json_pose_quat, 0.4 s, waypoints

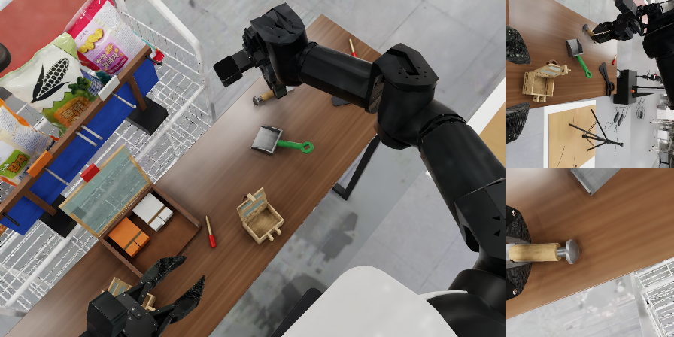R 530 -468 35, -4 -12 -99, 94 -35 0, 19. L 343 4 228, -1 -88 -47, -100 2 -1, 43. Camera 169 43 1054, 24 -29 -93, -76 -65 0
{"right": {"position": [0.530, -0.468, 0.035], "rotation": [0.035, 0.821, 0.568, -0.051], "gripper": 0.019}, "left": {"position": [0.343, 0.004, 0.228], "rotation": [0.367, 0.599, -0.612, 0.364], "gripper": 0.043}}

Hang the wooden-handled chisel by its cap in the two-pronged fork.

{"right": {"position": [0.519, -0.458, 0.083], "rotation": [0.019, 0.817, 0.575, -0.043], "gripper": 0.000}, "left": {"position": [0.353, 0.001, 0.227], "rotation": [0.408, 0.529, -0.675, 0.315], "gripper": 0.044}}
